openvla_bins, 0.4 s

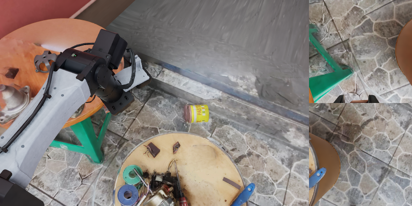R 374 78 443, 0 12 99, 100 -1 0, 98. L -87 -7 671, 19 23 95, 60 74 -30, 17. Camera 705, 0 -55 -83

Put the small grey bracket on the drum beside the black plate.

128 128 128 128 128 128 255 162 139 120 127 129 129 0
